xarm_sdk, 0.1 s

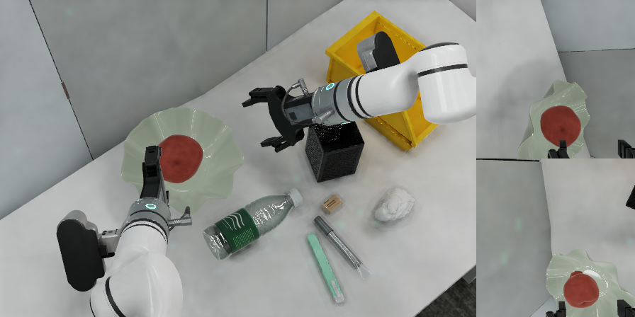R 503 11 185, 61 33 -72, -78 7 -62, 62. L 531 186 167, 64 -45 -63, 56 -29 77, 60. Camera 93 366 1011, 40 -30 -87, -61 -79 0
right.set_servo_cartesian([503.3, 11.4, 185.5, -139.2, 17.5, -80.8])
right.set_gripper_position(844)
left.set_servo_cartesian([531.0, 186.3, 166.6, 129.2, 3.8, 58.0])
left.set_gripper_position(826)

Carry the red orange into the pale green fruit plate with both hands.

right.set_servo_cartesian([501.6, 5.6, 179.9, -140.3, 16.8, -81.4])
right.set_gripper_position(850)
left.set_servo_cartesian([534.1, 192.4, 168.3, 129.0, 3.3, 58.6])
left.set_gripper_position(850)
